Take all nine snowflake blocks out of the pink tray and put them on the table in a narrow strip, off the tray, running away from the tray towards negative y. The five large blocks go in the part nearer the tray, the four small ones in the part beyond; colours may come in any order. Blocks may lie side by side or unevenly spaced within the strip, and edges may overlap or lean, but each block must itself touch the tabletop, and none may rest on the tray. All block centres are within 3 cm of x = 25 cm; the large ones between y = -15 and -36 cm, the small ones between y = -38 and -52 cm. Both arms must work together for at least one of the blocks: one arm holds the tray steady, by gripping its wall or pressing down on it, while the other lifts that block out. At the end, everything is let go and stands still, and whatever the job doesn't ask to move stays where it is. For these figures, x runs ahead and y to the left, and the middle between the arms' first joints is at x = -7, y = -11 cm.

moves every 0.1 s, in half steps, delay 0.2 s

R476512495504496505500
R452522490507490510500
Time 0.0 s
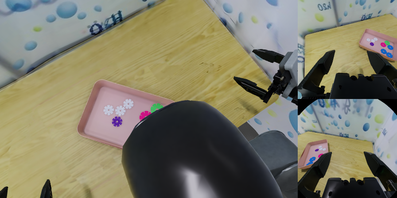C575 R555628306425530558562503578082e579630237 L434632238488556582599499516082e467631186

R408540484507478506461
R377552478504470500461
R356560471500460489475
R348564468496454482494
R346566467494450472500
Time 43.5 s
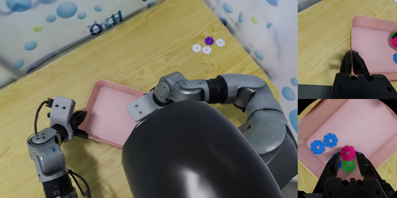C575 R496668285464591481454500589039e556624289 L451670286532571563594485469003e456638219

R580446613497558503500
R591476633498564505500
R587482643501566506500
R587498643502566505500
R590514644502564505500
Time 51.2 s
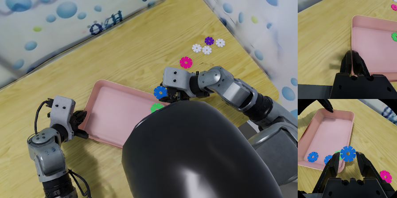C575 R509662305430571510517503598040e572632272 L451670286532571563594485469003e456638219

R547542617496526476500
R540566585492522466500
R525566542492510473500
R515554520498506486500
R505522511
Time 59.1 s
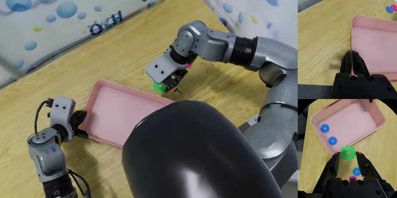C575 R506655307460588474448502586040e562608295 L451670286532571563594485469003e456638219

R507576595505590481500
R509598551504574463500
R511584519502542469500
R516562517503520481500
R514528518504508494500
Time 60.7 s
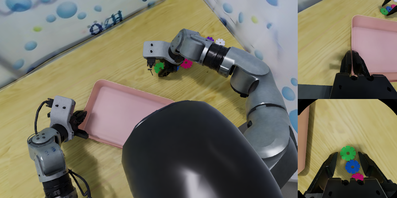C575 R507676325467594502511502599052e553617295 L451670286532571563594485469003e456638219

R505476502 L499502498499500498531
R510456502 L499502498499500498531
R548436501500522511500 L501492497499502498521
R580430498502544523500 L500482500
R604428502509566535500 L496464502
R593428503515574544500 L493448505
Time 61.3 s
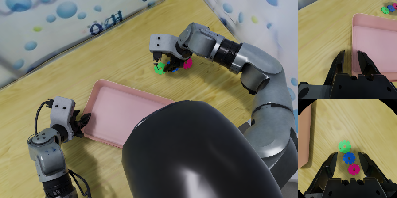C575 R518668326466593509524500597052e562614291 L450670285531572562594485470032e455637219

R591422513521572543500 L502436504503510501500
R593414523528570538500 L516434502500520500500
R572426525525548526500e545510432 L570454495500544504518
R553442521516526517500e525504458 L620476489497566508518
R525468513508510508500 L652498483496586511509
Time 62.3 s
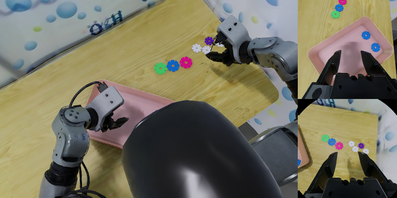C575 R544652329456577546573501569052e586616272 L487660283558578524544495410050e451632230

R505504496 L592542481502550510500
R503504497 L547546488501528508500
L513530499500510504500
L505512502
hold
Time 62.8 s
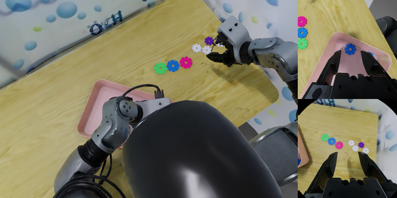C575 R545652328457578545573501568052e586616271 L506668279558581504508498400050e457633240

L500496504
L500496504
L502496504
L502496504
L499496503
L499496503
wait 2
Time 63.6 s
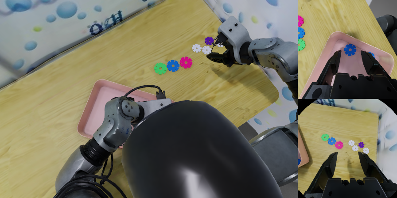C575 R545652328457578545573501568052e586616271 L506668280558582504508498400050e458633240

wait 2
L504516498
L509532496
L508542494
L507544495
L503538497
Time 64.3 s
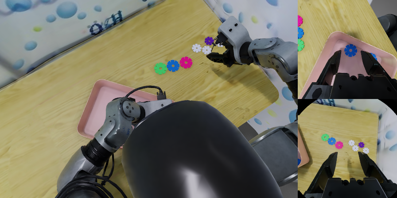C575 R545652328457578545573501568052e586616271 L507671279558581504508499400050e458634240

L503532497
L500520496
L500512496
L502506495
L502506495
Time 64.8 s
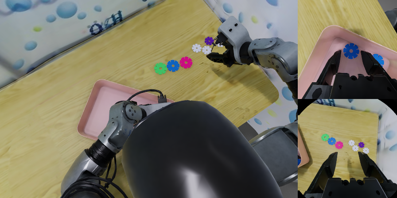C575 R545652328457578545573501568052e586616271 L508676280558582504508499400050e460636238

L500506496
L500506496
L500506496
L500506496
L500506496
L500506496498500501483
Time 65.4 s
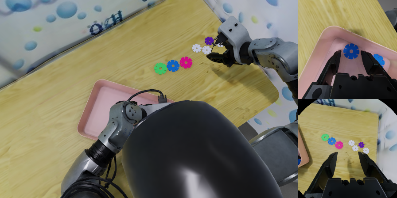C575 R545652328457578545573501568052e586616271 L508676280558581504508500400050e460636238

L499506494498500501483
L500506496498500501491
L500504500498500501494
L497476499497500499494
L497448499497498499494
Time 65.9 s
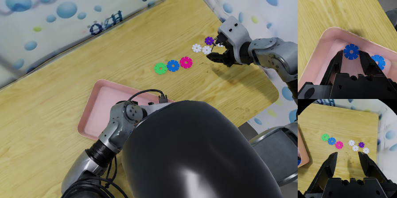C575 R545652328457578545573501568052e586616271 L508676280558581505507501400040e460636238

L500394500501484482504
L502354505509468466500
L487358530508452473500
L474376555506444484500
L449428597502436499500
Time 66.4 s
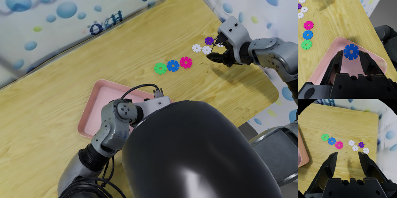C575 R545652328457578545573501568052e586616271 L507657281566574516524499403040e459634240

L434468623497430503500
L420496642492426508500
L415500649491426510500
L433552606487430515500
L455604561481434517500
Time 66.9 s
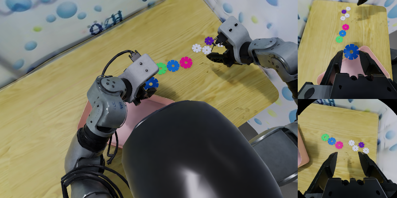C575 R545652328457578545573501568052e586616271 L496648307549576543568498426040e465629251

L475624527471448524500
L477616517465460529500
L480586509477478521500
L485560505490490513500
L489524509502498505500
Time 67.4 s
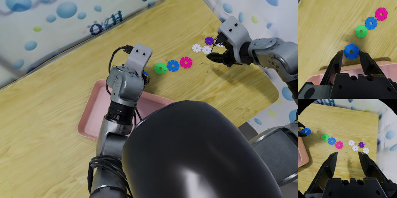C575 R545652328457578545573501568052e586616271 L492673313522591536590496456040e478629257

L499504512
L499498507503502501514
L500496504503500503513
L500494504502500504508
L497494503
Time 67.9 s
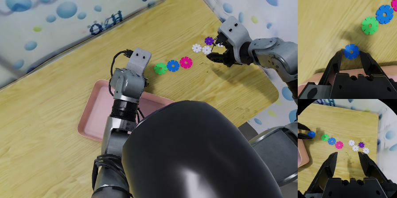C575 R545652328457578545573501568052e586616271 L491677314520591537590498457051e480629257

L499496503
L500496504
L500496504
L500496504
L500496504
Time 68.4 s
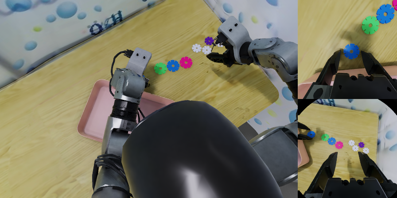C575 R545652328457578545573501568052e586616271 L490677314519591536591499458051e480629257

L502496504
hold
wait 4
L500474500
L500450500
L503406488501526497500
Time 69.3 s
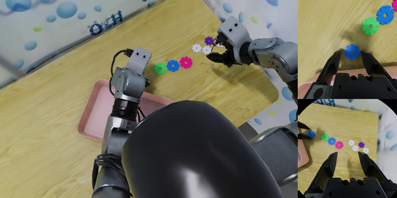C575 R545652328457578545573501568052e586616271 L490675314518591537590499457051e478627258

L505380476501548497500
L523412424501574497500
L554458374499592492500
L559500347499602492500
L560510349500606491500
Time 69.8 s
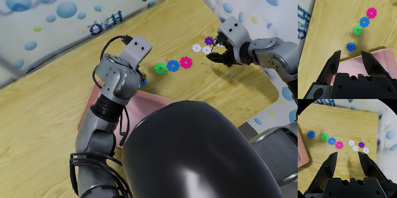C575 R545652328457578545573501568052e586616271 L490656306530590532569502428051e466622256

L558516350500606489500
L552518350501604488500
L547536364500594489500
L541552375500584491500
L525558423499554494500
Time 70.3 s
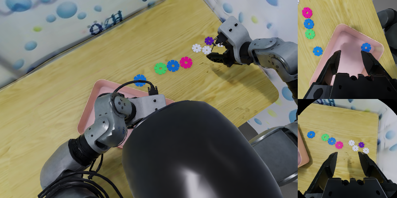C575 R545652328457578545573501568052e586616271 L500661273548588500499500400051e452626242

L512556467502530495500
L502536495501510497500e498502495
L497516499e497496499
L497504499
L499500498
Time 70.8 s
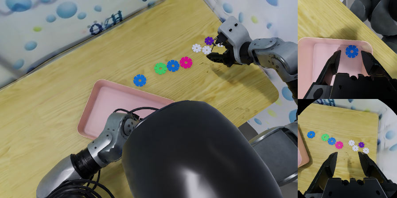C575 R545652328457578545573501568052e586616271 L503671264548587488472502404051e451629236

hold
hold
hold
hold
hold
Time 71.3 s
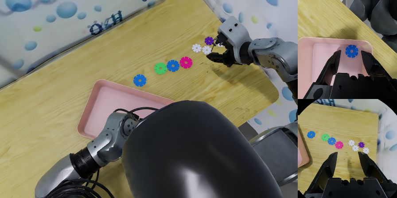C575 R545652328457578545573501568052e586616271 L503671264548587487473501404051e450628236

hold
hold
L498520495500508500500
L498536490500516500500
L499538492500516500500
L498532496501508502500
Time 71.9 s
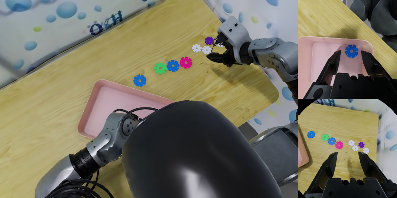C575 R545652328457578545573501568052e586616271 L503673263549586485470500405051e450629236

L499518498
L500508500
L502506499
L499506498
L499504498
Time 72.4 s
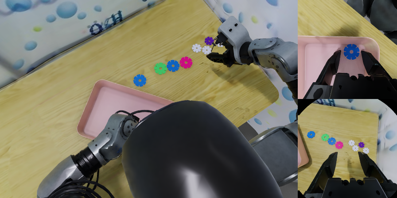C575 R545652328457578545573501568052e586616271 L503676263549586483467500406051e451629235

L499504498
L499504498
L499504498
L499504498500502500482
L499506498500502500482
L499506498501500502490
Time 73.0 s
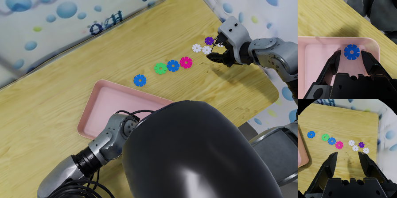C575 R545652328457578545573501568052e586616271 L503676263549586483467501406044e451629236

L500506500499498503494
L500476500499498503494
L500448500501500502494
L500402511496486480504
L502372523491468460500
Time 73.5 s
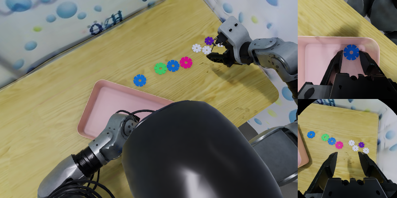C575 R545652328457578545573501568052e586616271 L502674263547587484467500406040e451629236

L501392576494450461500
L502424619497442473500
L497456652499432487500
L488472661498424496500
L485480660497422499500
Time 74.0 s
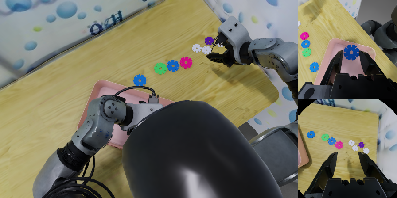C575 R545652328457578545573501568052e586616271 L503655281567574502502501400040e452626241

L481484661498422501500
L479532632495426509500
L477578602492428517500
L481606556483442527500
L485612526476456535500
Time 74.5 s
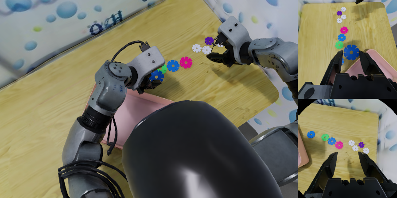C575 R545652328457578545573501568052e586616271 L503658311555576535555498417040e465625255

L482590508483476527500
L485564505494490516500
L491526508503500507500
L501508506
L502500504503502503514
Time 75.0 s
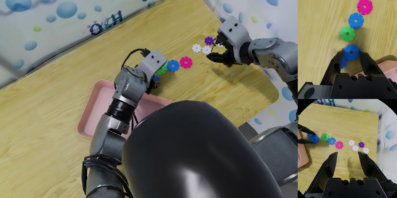C575 R545652328457578545573501568052e586616271 L501676314537587534571498430040e475628257

L501498502502502504513
L502496504502502504508
hold
L501498502
hold
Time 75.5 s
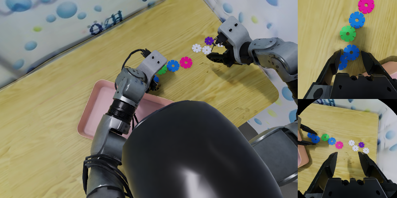C575 R545652328457578545573501568052e586616271 L501677314536587534571499429051e476628257

hold
hold
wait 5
L497472499501500497500
L496444495503500497500
L487422481515496485500
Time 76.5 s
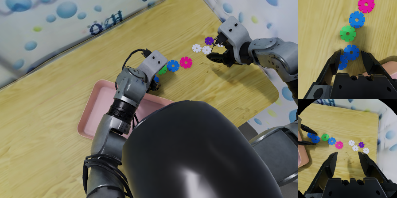C575 R545652328457578545573501568052e586616271 L501676314535587535570500429051e474629256

L483418470525492472500
L482414464534490463530
L484406468540490461530
L483414472533494470516
L481424476523496479500
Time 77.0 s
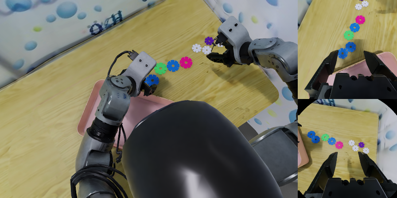C575 R545652328457578545573501568052e586616271 L496660308546572551575499434079e466633248

L491454484512498488500
L496482491503498492500
L500498496
L500502496
L500504496
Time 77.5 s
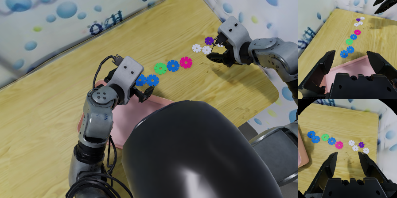C575 R545652328457578545573501568052e586616271 L493650306550562560577501436080e462636242

L503504497
L501502497
hold
hold
hold
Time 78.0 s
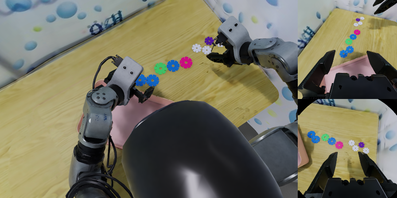C575 R545652328457578545573501568052e586616271 L493650305551562560576499436080e462636241

hold
hold
hold
hold
hold
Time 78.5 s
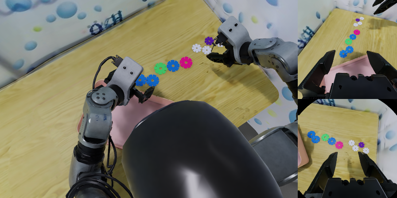C575 R545652328457578545573501568052e586616271 L493650305551562560576499436080e462636241

hold
hold
hold
hold
hold
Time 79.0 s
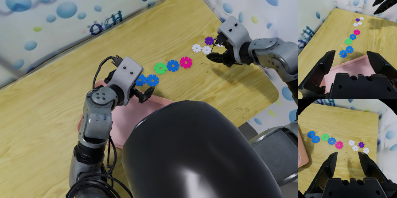C575 R545652328457578545573501568052e586616271 L493651305551562560576499436080e462636241

hold
hold
hold
hold
hold
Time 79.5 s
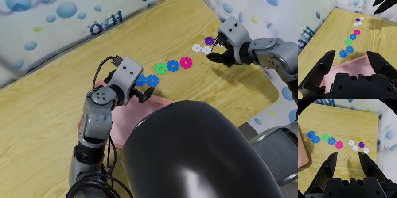C575 R545652328457578545573501568052e586616271 L493651305551562560576499436080e462636241

done
